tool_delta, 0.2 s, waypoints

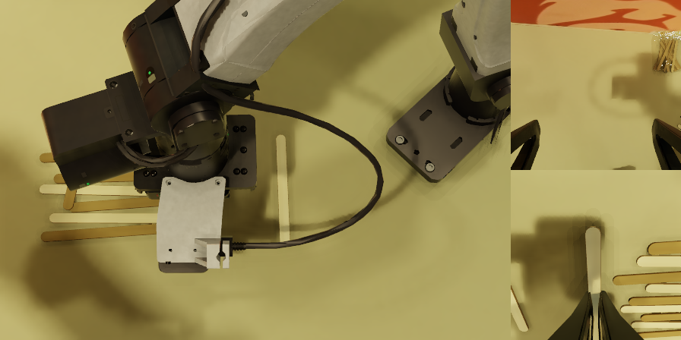R -54 714 234, 0 100 0, -100 0 -2, 8. L -455 428 69, -33 88 35, 71 -1 70, 98. Camera 737, 0 94 33, 100 0 0

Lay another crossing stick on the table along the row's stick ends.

R501498503500500499496 L500500500
